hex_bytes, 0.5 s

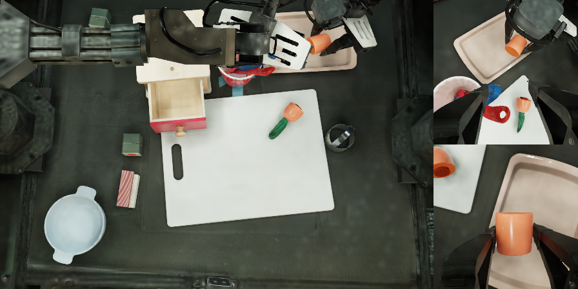R 221 782 381, -44 87 -19, -38 1 92, 38. L 113 635 320, 47 76 45, 83 -21 -51, 43. Camera 864, 0 98 20, 100 0 0

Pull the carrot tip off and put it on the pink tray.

7BE8B68277337F7973FFF88A54892A7F86AF6CF695
